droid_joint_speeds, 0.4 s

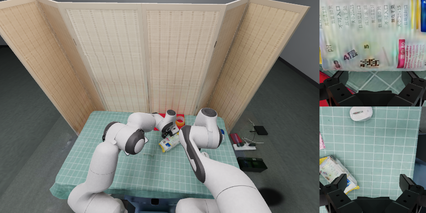R joints 1 -40 -1 -153 1 113 45, 337 -242 307, 1 2 -100, -100 0 -1, 85. L joints -20 41 -13 -99 14 139 57, 569 -93 27, 0 1 -100, -62 79 1, 85. Camera -61 -51 1063, 69 4 -72, 7 -100 0

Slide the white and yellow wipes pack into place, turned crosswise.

[0.00, 0.00, 0.00, 0.00, 0.00, 0.00, 0.00, 0.00, 0.02, 0.07, -0.13, 0.09, 0.12, -0.07, 0.55, 0.00]
